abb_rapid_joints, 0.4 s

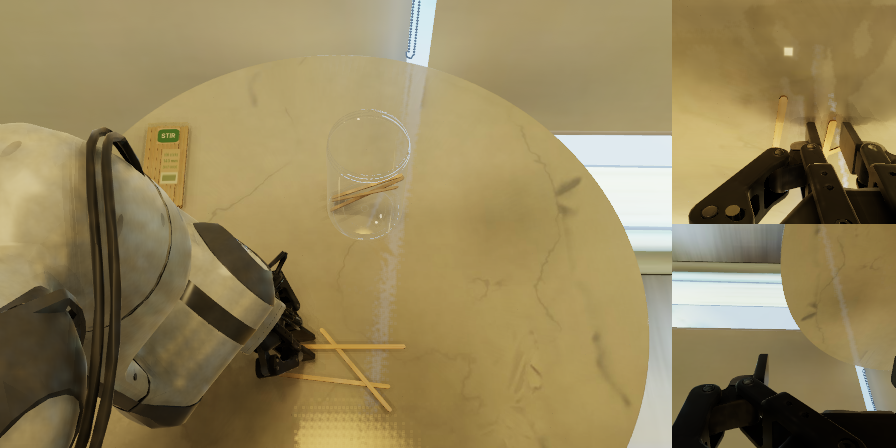R joints -5 -63 -7 -162 -2 126 -10, 342 -362 376, 45 1 -89, -1 100 1, 88. L joints -36 16 4 -145 -82 155 134, 379 40 15, 0 -47 -88, 100 0 0, 22. Camera -3 -2 958, 51 0 -86, 0 -100 0
T_ROB_R: MoveAbsJ [-4.6,-63.4,-6.6,-161.5,-2.2,125.5,-9.9], vmax, fine, tool0;
T_ROB_R: g_MoveTo 87.5;
T_ROB_L: MoveAbsJ [-35.7,16.0,4.0,-144.5,-81.7,154.6,133.5], vmax, fine, tool0;
T_ROB_L: g_MoveTo 21.6;

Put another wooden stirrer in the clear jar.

T_ROB_R: g_MoveTo 87.6;
T_ROB_L: MoveAbsJ [-35.7,16.4,3.9,-144.1,-81.8,154.5,133.5], vmax, fine, tool0;
